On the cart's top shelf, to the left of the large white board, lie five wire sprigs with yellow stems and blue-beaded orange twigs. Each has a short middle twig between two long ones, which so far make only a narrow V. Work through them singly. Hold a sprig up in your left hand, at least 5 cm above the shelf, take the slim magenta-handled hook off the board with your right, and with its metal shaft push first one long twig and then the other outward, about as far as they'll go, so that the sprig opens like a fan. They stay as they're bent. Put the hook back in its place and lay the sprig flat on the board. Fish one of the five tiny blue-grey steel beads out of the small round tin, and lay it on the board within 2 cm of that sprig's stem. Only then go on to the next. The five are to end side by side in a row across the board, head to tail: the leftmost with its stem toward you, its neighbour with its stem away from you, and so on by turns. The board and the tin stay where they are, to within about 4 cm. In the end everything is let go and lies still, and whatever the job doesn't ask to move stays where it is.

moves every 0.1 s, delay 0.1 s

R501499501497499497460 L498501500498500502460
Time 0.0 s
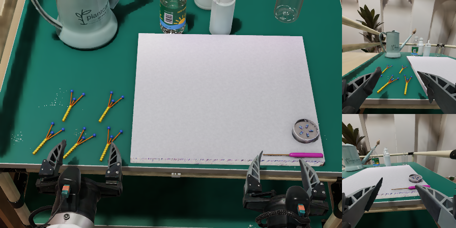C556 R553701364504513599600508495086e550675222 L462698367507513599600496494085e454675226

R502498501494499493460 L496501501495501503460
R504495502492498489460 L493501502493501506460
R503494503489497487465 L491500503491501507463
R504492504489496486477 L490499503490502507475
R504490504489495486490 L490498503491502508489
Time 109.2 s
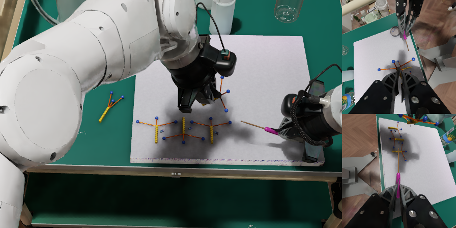C556 R553698374465589529515475596008e607622285 L520685384537593507473519406005e462596314

R523506495491497486493 L514510500509516506495
R521506496491497487493 L515511500509516506495
R518505498492497487493 L514511500508516506495
R517505499492497486493 L514511500508516506495
R511504499491497487493 L514510501508516506495
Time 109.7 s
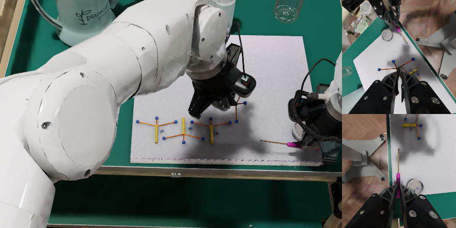C556 R564702370486599511505490599008e601618292 L528689384532594513445530422005e470599312

R508504500491497487493 L514510501508516507495
R504501503495498492493 L508507501505509504495
R501503504 L504506500503506503495e501508500
R501507503 L501505501503505503495e499508501
R499509501 L506505498501504501495
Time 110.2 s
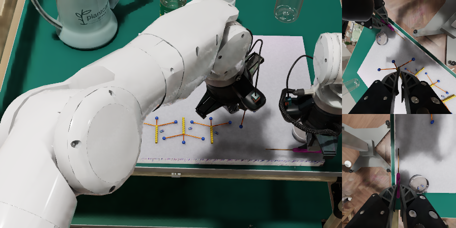C556 R566705369500600500501500600008e593617299 L533692385527595518428532439005e476602311

R499508501 L504504499501504501495
R500507502 L503504499501504502495
R499507501 L502504500502504502495
R499507501 L502504500502504502495
R499505501 L501504500501503502495
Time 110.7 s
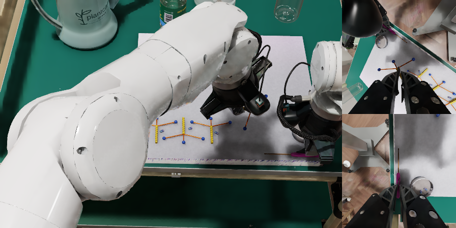C556 R567709369500600500501500600008e592619299 L536693385527594519423533445005e477604311

R499502501 L500503500
L498503499
L498502499
L497502500
L497501501
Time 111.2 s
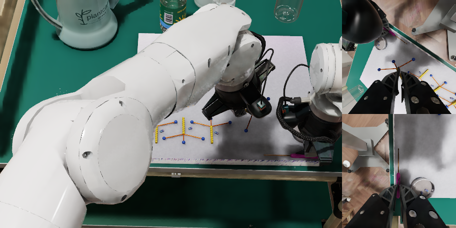C556 R567710369500600500501500600008e592619299 L536694385527595518422532447005e478605310

L498501500
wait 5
R499500500500500500514 L500501500502503501495
R499500500500500500511 L500503501504507503495
R500492500500500500508 L500505499505512505495
R501484501 L502507499506515506495
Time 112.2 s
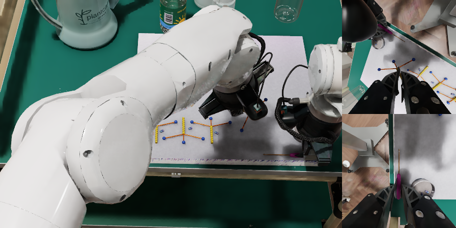C556 R566710369500600500501500600018e592619299 L535695385525595521417532454005e478605310

R502483502502494499500 L502508498507516507495
R502487501502487499500 L501509498507516507495
R503490498502484498500 L501508497506516508495e501502500
R505490498503484498500 L501508499506516508495e501504500
R505490497503483498500 L505509496505515506495
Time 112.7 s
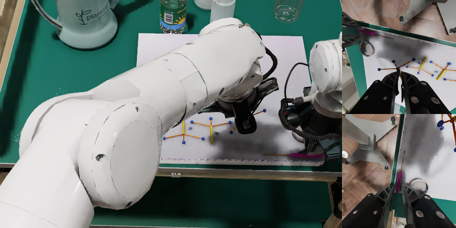C556 R566705369502600503479497598018e595616298 L535699386519594528404523486005e481604309

R506490496502484498500 L502509497505515508495
R506490495502484497500 L502508497505516508495
R507490495502484497500 L502507499506516508495
R507490495502484497500 L501508497505516509495e501503500
R507490495503484497500e510487493 L501505498505516509495e500504500
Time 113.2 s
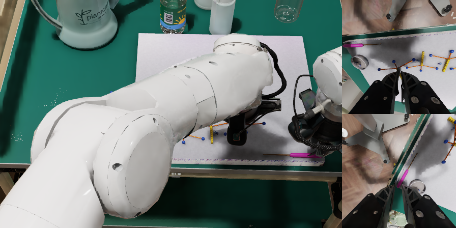C556 R569701366505600507451496587018e600612294 L535702386513593534402507517005e484605308

R507490495502484497500e510486493 L503505496504514507495
R508490494502484497500 L502505497504515508495
R506492497502488498500 L502508498502509506495
R504494498501493498500 L501511499500502502495
R502495499501495499500 L502512498e495515502
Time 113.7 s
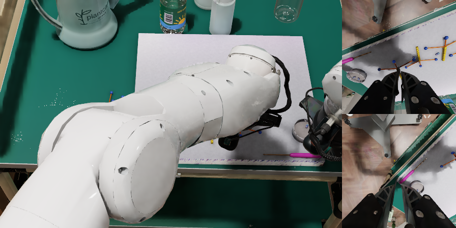C556 R571698363507599511433497574018e604608291 L535705386510592537406497534005e485607307

R502496499501496499500 L502510498e493513502
R503496500501497499500 L503510496
R502496500500496499500 L502509497
R503496500500496499500 L501509498
R503497500 L502508499
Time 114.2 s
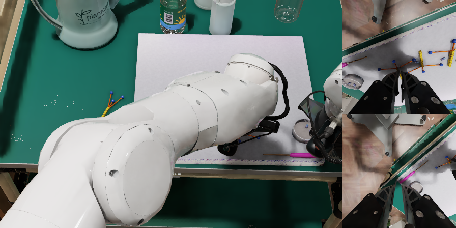C556 R572697362507599511426498568018e604607290 L535709386510592537406497534005e483612308

R502497500 L502505498
R502497501 L501503497e497503501
R502498501 L501503497
R502498501 L502503497
R502498501 L502503497
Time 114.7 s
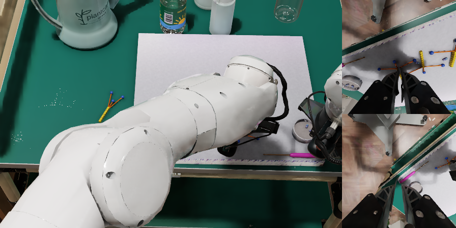C556 R572697362507599512426498567018e605607290 L535710386510592538406497534005e483614308

R502498501 L501502497
L501502497
L501501498
hold
hold
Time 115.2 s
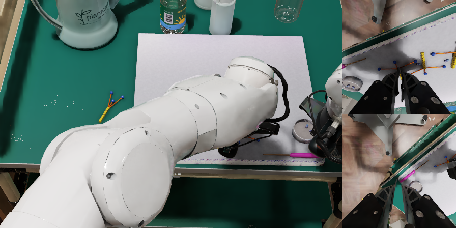C556 R572696362508599512426498567018e605607290 L536710385510592537406497534005e483614308

hold
hold
R500501504501499500500 L500501500500500500514
R500502508501498500500 L500501500500500500507
R498503514500497499500 L500493500
R496505517500496499500 L500484502
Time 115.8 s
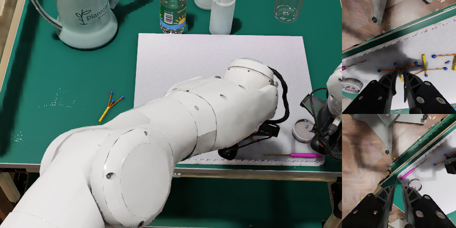C556 R573696365508599513425497566018e603607291 L536711384510593536406497534012e482614308

R496506519500496499500 L495475504502494497500
R498506518500497499500 L490472504502488494500
R498506519500497500500 L480475502501486494500e465474511
R498506519500497500500 L474479500501486493500e459478510
R498505518500497499500 L470484498500486492500
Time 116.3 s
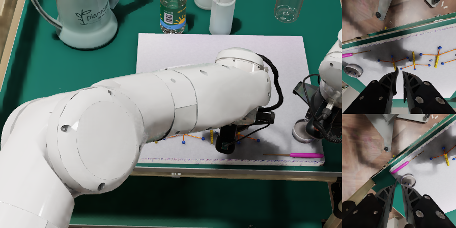C556 R572698376509599514420499560018e596609298 L529701384511591539401505516012e472602312

R497505517500497499500 L465486498500488493500
R498504511 L475491500500492496500
R498505510500498500500 L476492500500492496500
R498505511 L476492499501491495500
R498504510500498500500 L473491501501491496500
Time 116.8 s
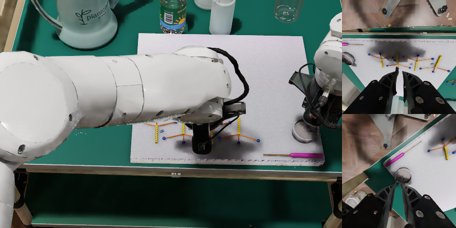C556 R572699382509599514418499557018e590610302 L516698382513591540401514501012e458596314

R499503506 L484493501500495498500
R498503505 L487493501501496498500
R497504506500499500500 L487493501501495497500
R497503506 L488493502501495497500
R498503504500499500500 L491494503501496498500
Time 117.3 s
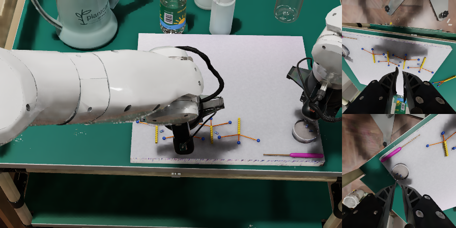C556 R572700386509599515417499556018e585612304 L508697382513590541402519491012e449592314

R498503503 L492494502501497498500
R497503503500499500500 L492494503501497499500
R497503503 L492494503501497499500
R498503503500499500500 L492494503501497498500
R498503502 L494495503501497499500
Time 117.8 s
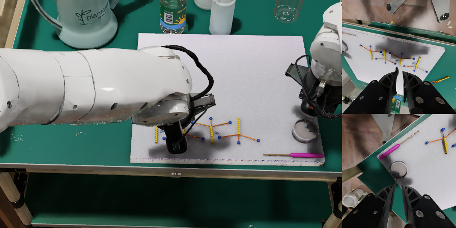C556 R572700388509598515416500555018e583612305 L504695381514590541403522486012e446591313

R498502500 L496496503
R497502499 L499496503
R498502499 L500496504
R498502499 L499496504
R498502499 L500496503
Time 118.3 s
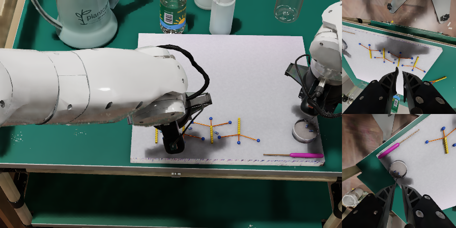C556 R572701388509598515416500554018e582613305 L503695381513590542404522484012e445591313

R498502499 L500497502
hold
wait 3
R498505498500499500493 L500500500497479490500
R497510495500499500493 L500500500494459480500
R499508495 L499503499495472486500
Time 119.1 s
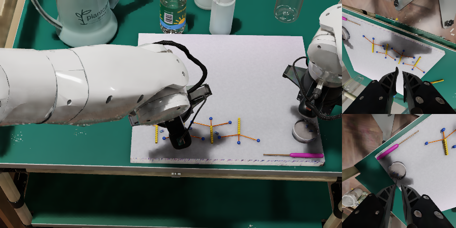C556 R571702388509598515416499554014e582613305 L503694382513589543412530464012e443592313

R500507496 L500503498495473486500
R499507498 L500501499495463482500
R499507497 L500502499496471486500
R500506499 L501503498495471486500
R500507500 L500502499494462481500
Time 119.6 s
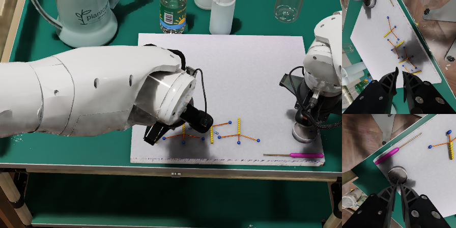C556 R570706386509598515416499554012e583615305 L503694382513590542461544419012e437602313

R501506500 L499503499495470485500e486528497
R501506500 L499504498495467484500
R501506501 L501502499494455478500
R500504500 L500504497495472485500
L501506496497493495500
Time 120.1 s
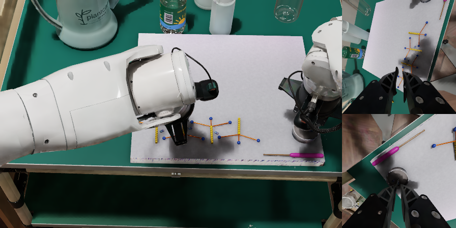C556 R570709386509598515416499554012e582616305 L503693383513589543526538412012e432616311

L499502499
hold
hold
hold
hold
hold
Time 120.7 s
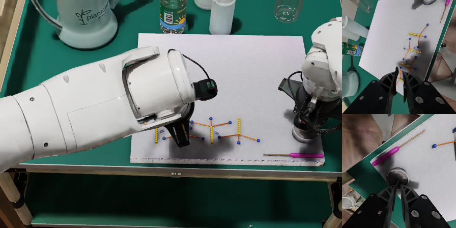C556 R570709386509598515416500554012e582616305 L503694382514590542530536412012e432619311

hold
R501500501500500500488 L499500501500500500505
R500500500500500500488 L500500501500500500505
hold
hold
hold
